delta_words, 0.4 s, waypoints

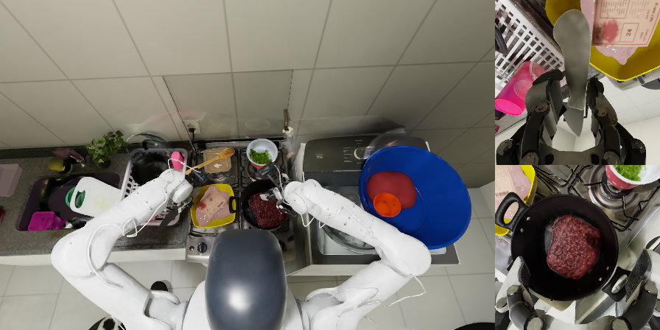R 93 945 381, -36 81 46, 78 -1 62, 118. L -268 1007 346, -7 99 12, 75 13 -65, 27. Camera 1201, -1 89 46, 100 1 0

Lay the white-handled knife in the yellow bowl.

R right 80 up 17 near 10 tipaway 3 cw 6 tipleft 2 open 2 L right 54 down 2 away 47 ccw 14 tipright 1 close 27
